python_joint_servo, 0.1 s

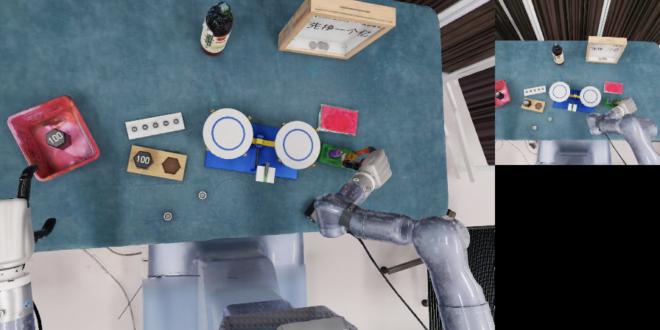R joints 87 -102 3 -72 59 89 -11, 409 -278 41, 45 21 -87, 44 -90 1, 24, tips -13 98 121, -27 124 138, -29 76 89, -43 78 74, -58 79 61. L joints -3 -62 -4 -92 81 85 1, 330 454 198, 48 -39 -79, 87 10 48, 104, tips 11 65 141, 23 160 143, 23 80 76, 40 82 68, 57 81 60. Camera 350 246 894, 5 -25 -97, -3 -97 25
right.servo_j([1.512, -1.787, 0.057, -1.260, 1.038, 1.548, -0.199])
right.gripper.move(0.024)
right.move_thumb(-0.013, 0.098, 0.121)
right.move_index(-0.027, 0.124, 0.138)
right.move_middle(-0.029, 0.076, 0.089)
right.move_ring(-0.043, 0.078, 0.074)
right.move_little(-0.058, 0.079, 0.061)
left.servo_j([-0.044, -1.081, -0.061, -1.607, 1.409, 1.477, 0.013])
left.gripper.move(0.104)
left.move_thumb(0.011, 0.065, 0.141)
left.move_index(0.023, 0.160, 0.143)
left.move_middle(0.023, 0.080, 0.076)
left.move_ring(0.040, 0.082, 0.068)
left.move_little(0.057, 0.081, 0.060)

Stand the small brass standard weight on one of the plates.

right.servo_j([1.552, -1.762, 0.084, -1.366, 1.057, 1.609, -0.149])
right.gripper.move(0.000)
